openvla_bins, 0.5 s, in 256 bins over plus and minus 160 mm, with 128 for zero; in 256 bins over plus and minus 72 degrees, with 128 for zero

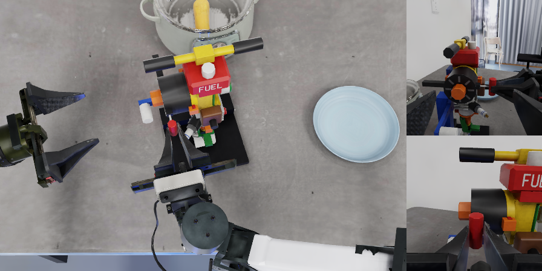R -48 -4 676, -24 -89 39, 97 -22 9, 13. L -182 -24 627, 94 -33 12, 35 85 -39, 80. Camera 878, 0 -41 -91

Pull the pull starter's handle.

126 119 132 128 128 128 0 128 128 128 128 128 128 232
